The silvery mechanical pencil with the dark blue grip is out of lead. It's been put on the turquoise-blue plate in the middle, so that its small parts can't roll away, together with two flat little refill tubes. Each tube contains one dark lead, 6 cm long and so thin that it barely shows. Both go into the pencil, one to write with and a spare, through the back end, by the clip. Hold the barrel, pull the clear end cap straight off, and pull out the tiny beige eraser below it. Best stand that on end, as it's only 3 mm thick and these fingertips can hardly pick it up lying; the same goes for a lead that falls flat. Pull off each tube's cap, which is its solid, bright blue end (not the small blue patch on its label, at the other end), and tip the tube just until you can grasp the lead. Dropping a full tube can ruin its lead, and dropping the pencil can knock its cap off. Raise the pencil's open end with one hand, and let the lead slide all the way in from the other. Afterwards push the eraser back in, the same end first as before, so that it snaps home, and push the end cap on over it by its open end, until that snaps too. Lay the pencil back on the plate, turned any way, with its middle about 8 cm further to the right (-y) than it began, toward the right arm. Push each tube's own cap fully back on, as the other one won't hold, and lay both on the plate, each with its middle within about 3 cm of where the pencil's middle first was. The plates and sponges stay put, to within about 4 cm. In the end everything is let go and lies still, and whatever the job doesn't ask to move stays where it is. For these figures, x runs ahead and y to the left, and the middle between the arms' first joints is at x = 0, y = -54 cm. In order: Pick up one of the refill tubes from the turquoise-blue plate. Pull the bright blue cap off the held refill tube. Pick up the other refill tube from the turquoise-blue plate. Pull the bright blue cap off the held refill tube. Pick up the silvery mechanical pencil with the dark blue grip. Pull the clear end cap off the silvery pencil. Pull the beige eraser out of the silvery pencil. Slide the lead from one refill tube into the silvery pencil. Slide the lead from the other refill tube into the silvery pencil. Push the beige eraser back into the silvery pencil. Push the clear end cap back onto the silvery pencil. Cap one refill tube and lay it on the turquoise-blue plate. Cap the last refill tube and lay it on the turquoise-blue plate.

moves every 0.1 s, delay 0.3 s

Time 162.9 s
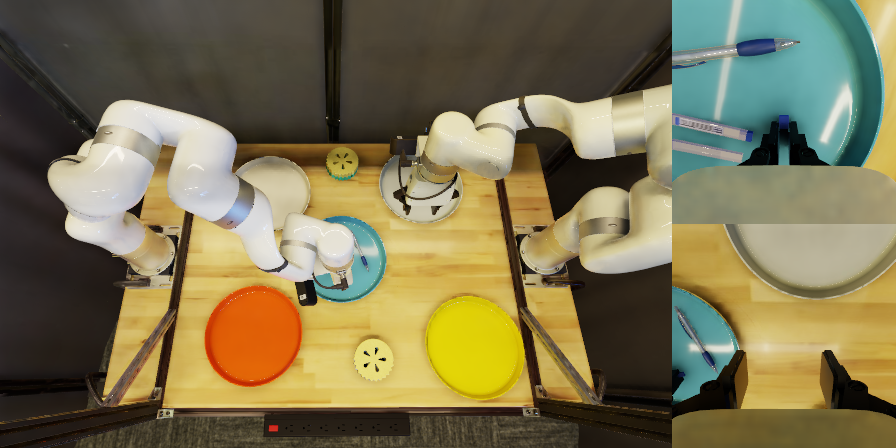C568 R553715343501600491400500499059 L503752311504600501525500403009

L502486500
L501492500
L501497500
hold
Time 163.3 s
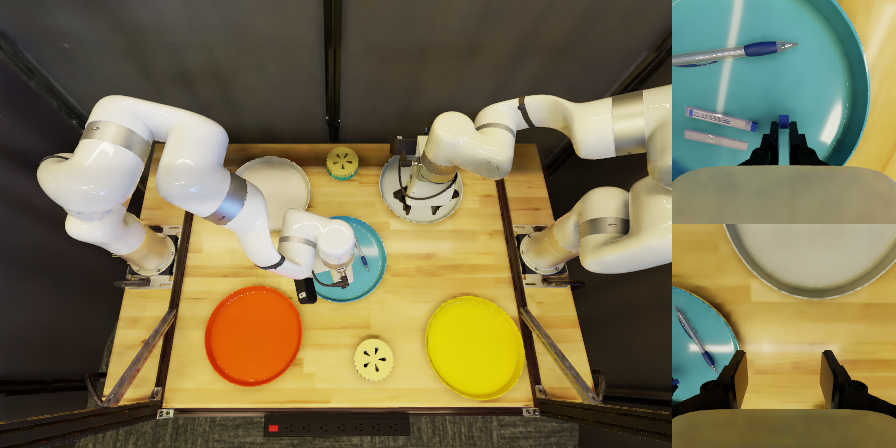C568 R553715343501600491400500499059 L503746311503600501525500403009

hold
R496502499500500500495 L499498500500499500500
R492504499500500500495 L498496500500498500500
R478510496500500500489 L492494499500489500500
R466515494500500500489 L486494499500481500500
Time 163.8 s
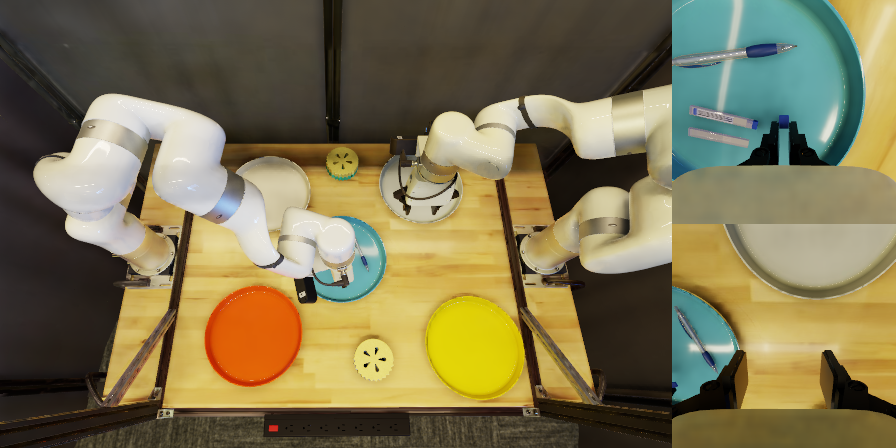C568 R552715343500600491400500499058 L503745311504600501526500403009

R456522492499500499489 L478495499500473500500
R448526491499500499489 L473497498500465500500
R444527490500500499489 L469498497500462500500
R444528490500500499489 L468498498500461500500
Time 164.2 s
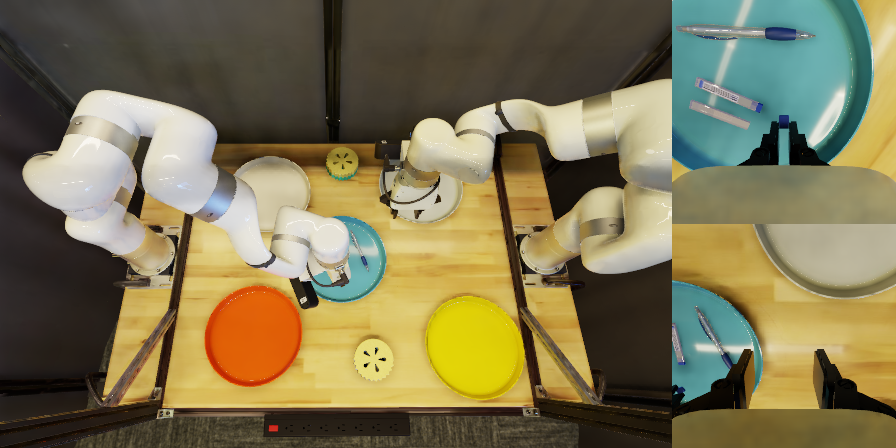C568 R539720341500600491400499499045 L497743310503600502553500415009

R444528491500499500489 L469498498500462500500
R443527491500499500489 L470498498500462500500
R449528491500500500489 L474498498500469500500
R454529492500500500492 L479499499500476500500
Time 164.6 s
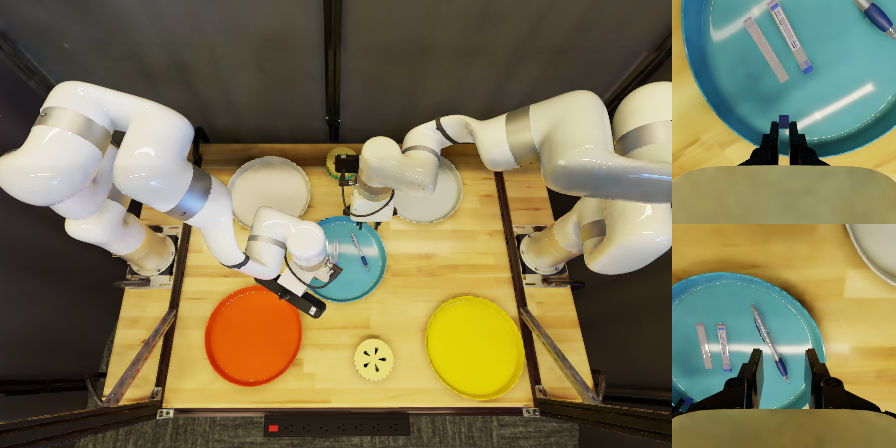C568 R516730337500600491400500499030 L484742309501600503592500462009

R468529494 L488499499500486500500
R478529496 L493499500500494500500
R489521498 L498499500500497500500
R494513498
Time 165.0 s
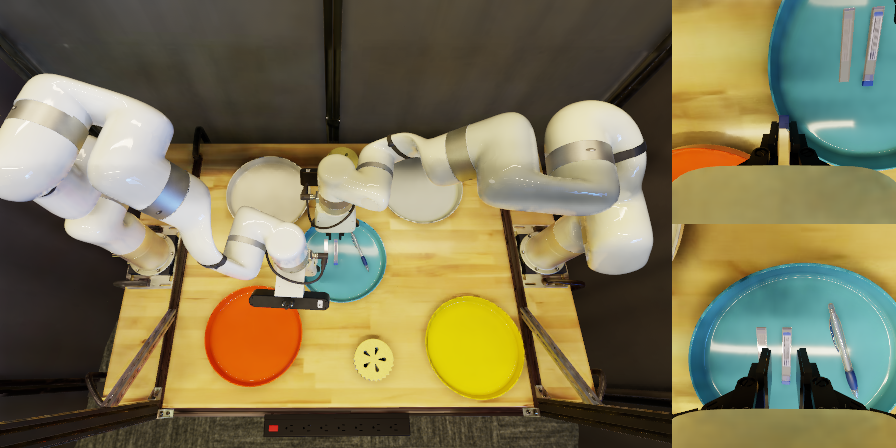C568 R497741334500600490400500499019 L475742309500600504600500498009

R497506499
R499502499
hold
hold
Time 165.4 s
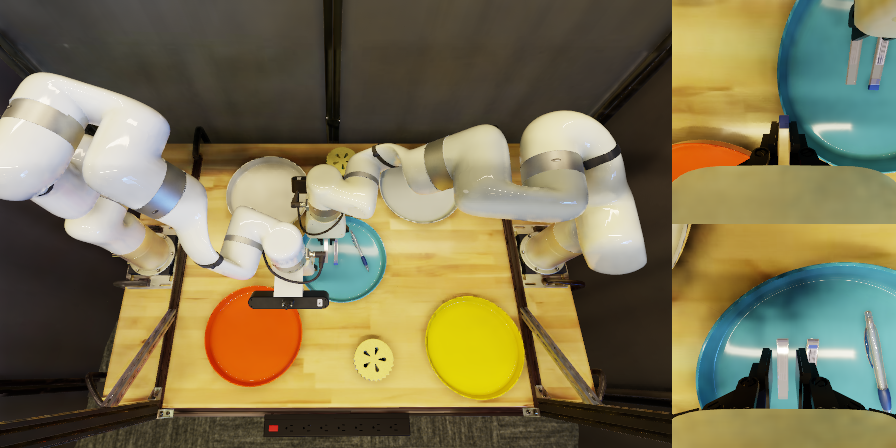C568 R494747334500600491400500499019 L475742309500600504600500501009

hold
R500501499
R500502499
R500503500
R500504500
R500503500
R501502500
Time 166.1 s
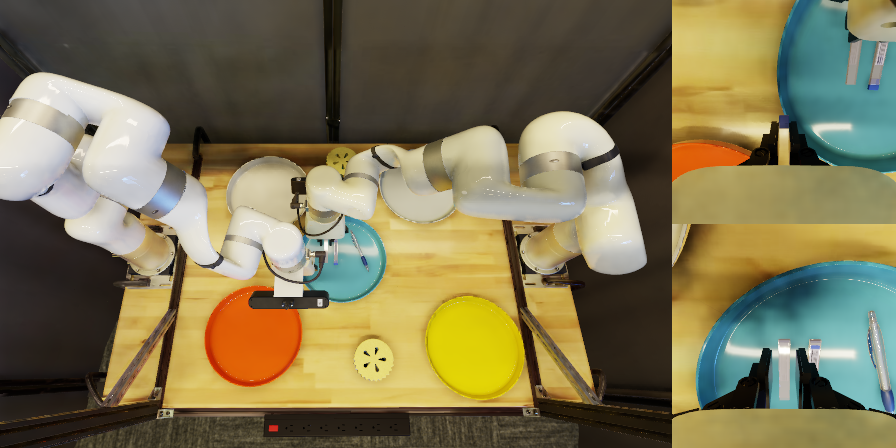C568 R494748333500600491400500499019 L475742309500600504600500501009

R500502500
R500503500
R500503500
R500503500
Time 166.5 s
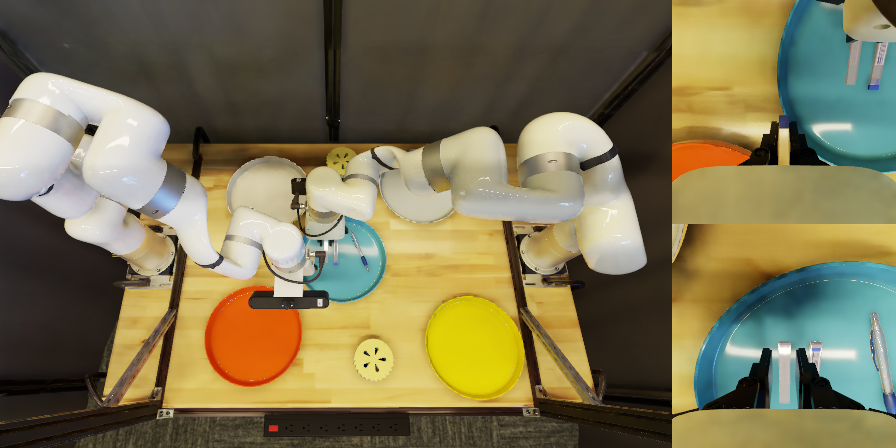C568 R494748333500600491400500499019 L475742309500600504600500501009

R500503500
R501503500
R501502500
R501503500
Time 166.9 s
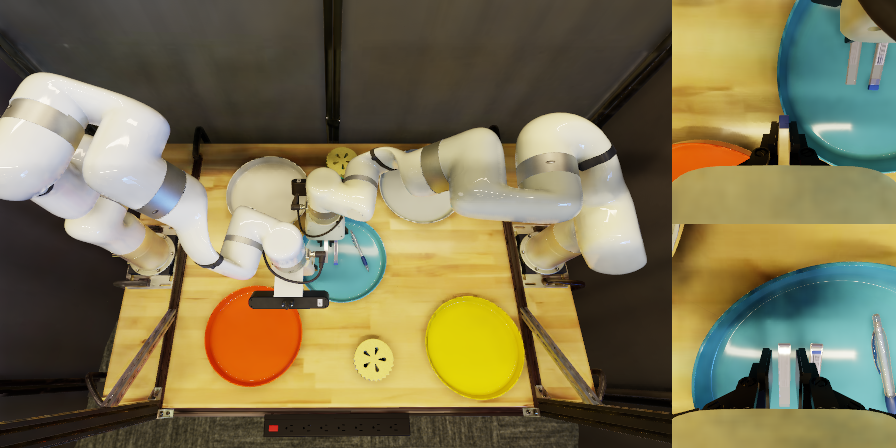C568 R494750333500600491400500499019 L475742309500600504600500501009

R500503500
R500504500
R500503500
R500502500
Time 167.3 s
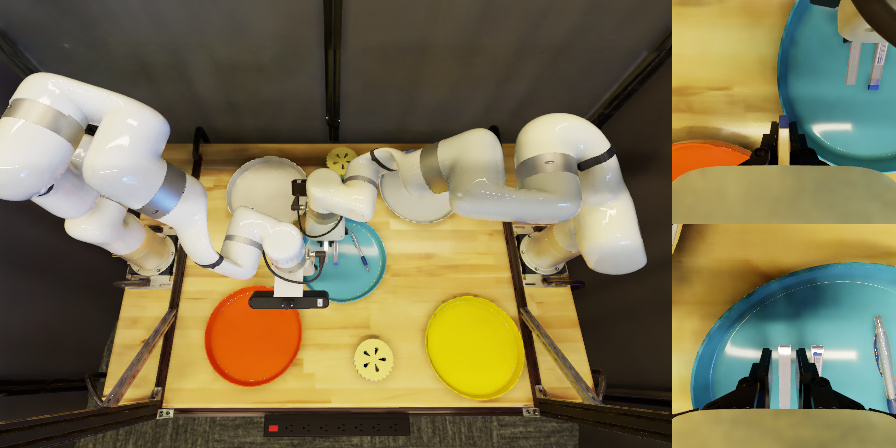C568 R494751333500600491400500499019 L475742309500600504600500501009

R500502500
R500503500
R500502500
R500502500
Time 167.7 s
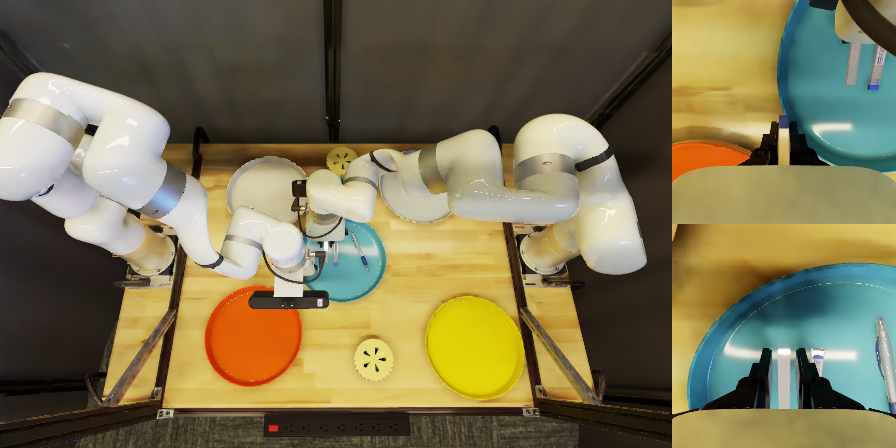C568 R494752334500600491400500499019 L475742309500600504600500501009

R500503500
R501502500
R500500500
hold
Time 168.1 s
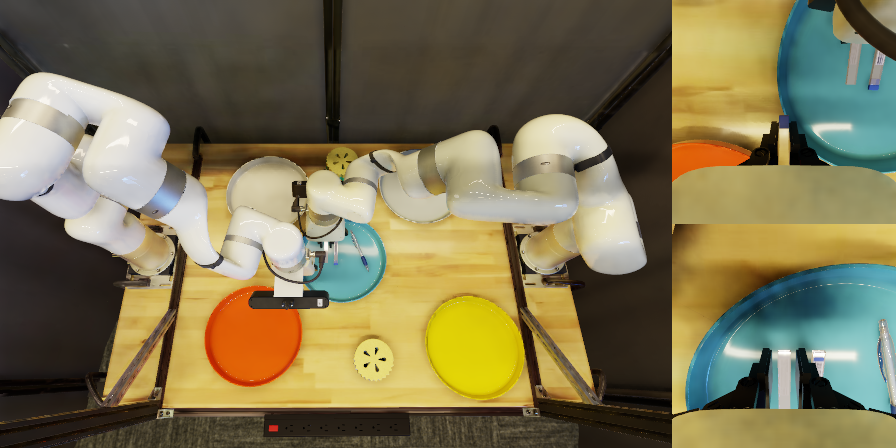C568 R494752334500600491400500499019 L475742309500600504600500501009

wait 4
R501500500
hold
R501500499
R501500499500500500495
R500500500500500500495
R500500500500500500491
R500500500500500500492
R500500500500500500493
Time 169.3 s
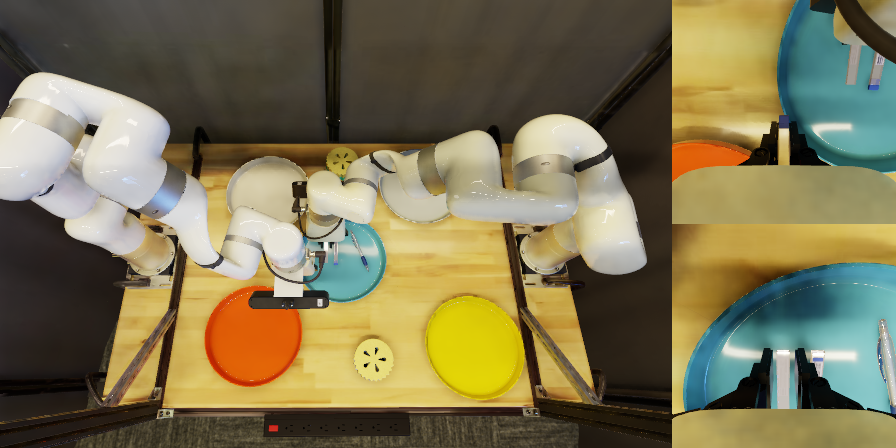C568 R494752333500600491400500499015 L475742309500600504600500501009

R500500500500500500495
R500500500500500500495
R500500500500500500495
R500500500500500500505
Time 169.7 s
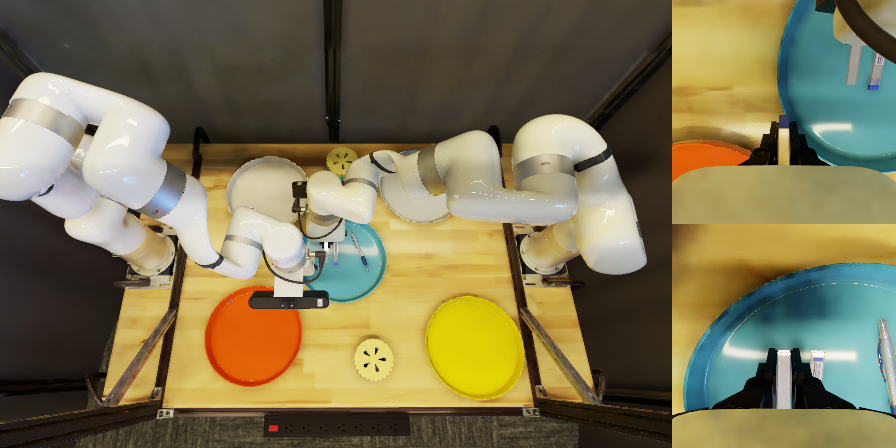C568 R494752333500600491400500499010 L475742309500600504600500501009

hold
hold
hold
R500498500 L504502501
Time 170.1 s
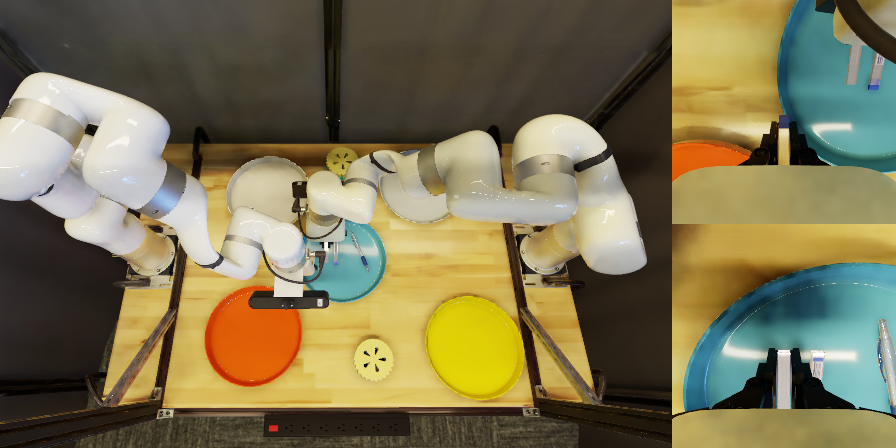C568 R494752333500600491400500499010 L475742309500600504600500501009

R500496500 L508503502
R500491503 L520506505
R500487505 L531508507
R499488506 L534509508
R499490505 L533510509
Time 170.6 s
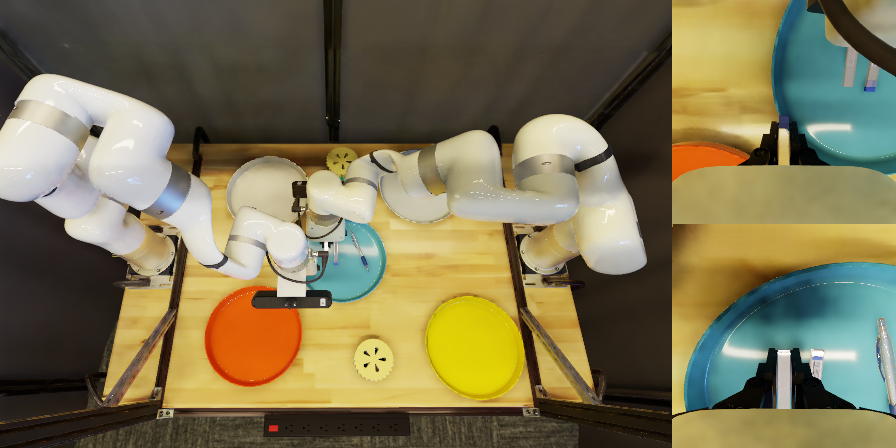C568 R494751333500600490400500499010 L479743310500600504600500501009

R499495504 L524507508
R499498502 L516505507
L509502506
L503501504
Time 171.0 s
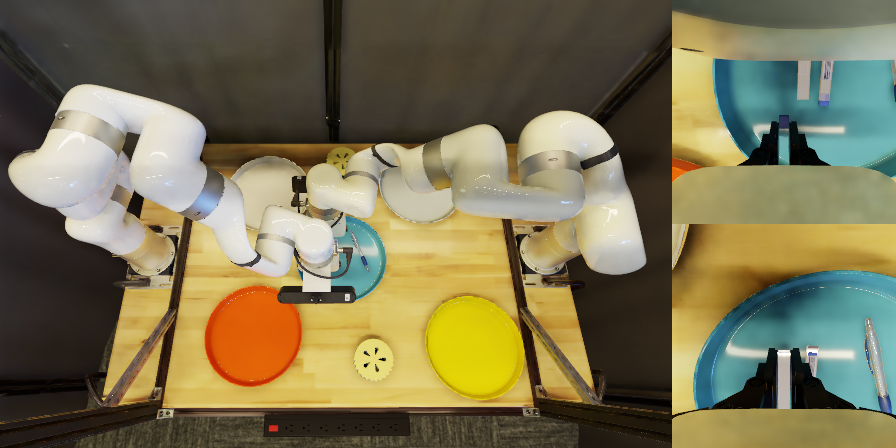C568 R494747335500600490400500499010 L492746313500600504600500501009

hold
hold
hold
hold
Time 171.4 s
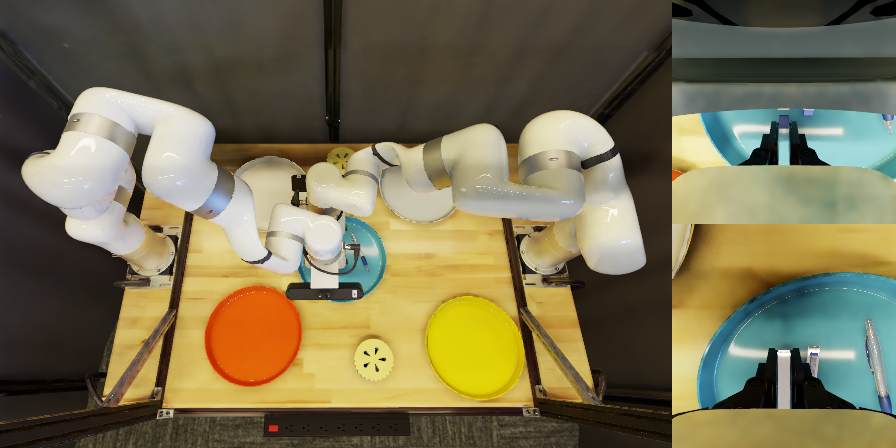C568 R494747335500600490400500499010 L494747315500600504600500501009

R500500499
hold
R500500498
R500500498
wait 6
R500499499
hold
R500499499
R500500498
hold
hold
hold
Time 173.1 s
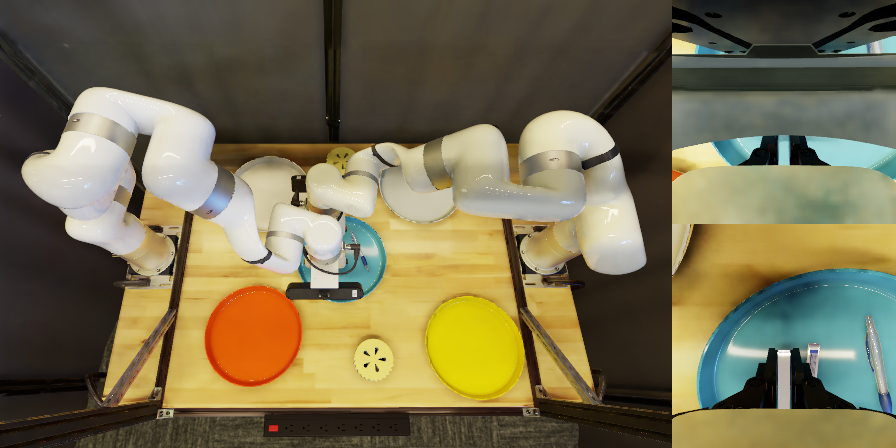C568 R494747334500600490400500499010 L494747315500600504600500501009

hold
hold
R500501500
R500501499
R500500499
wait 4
R500500499
R500500498
hold
R500500499
hold
hold
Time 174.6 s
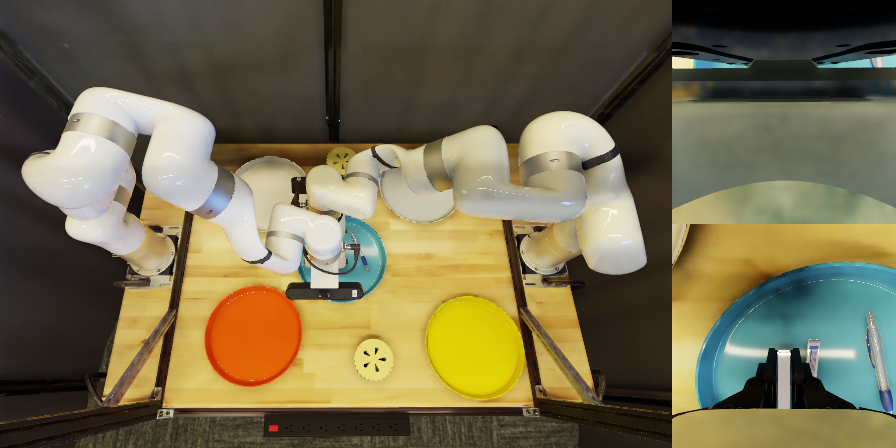C568 R494747334500600490400500499010 L494747315500600504600500501009

hold
hold
R500500499
hold
R500500499
R500500498
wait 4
R500500499
